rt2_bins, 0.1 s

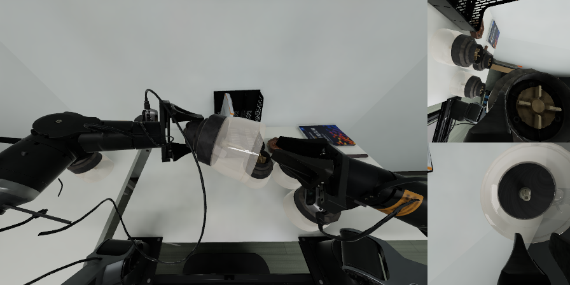R 142 -79 364, 54 84 4, -84 53 13, 35. L 221 92 340, 34 -89 -30, 27 -22 94, 74. Camera 1 40 539, 68 3 -73, 0 -100 -3

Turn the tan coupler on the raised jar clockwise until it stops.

0 128 127 151 146 136 131 162 122 116 118 152 107 106 107
